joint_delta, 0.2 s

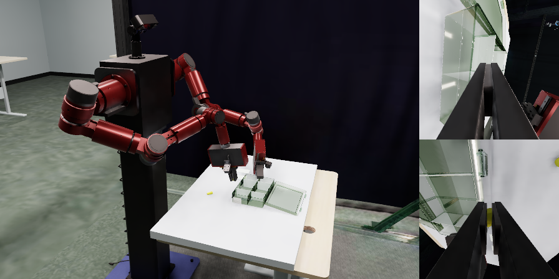R joints 154 -115 35 48 35 -90 -29, 466 -70 72, 20 14 -97, -98 6 -20, 5. L joints -125 -112 101 -47 -48 53 -17, 559 22 54, 27 -86 -43, 13 -41 90, 0. Camera 848 -1413 748, -32 88 -34, 94 34 0

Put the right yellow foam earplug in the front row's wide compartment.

R553493447387561600468499
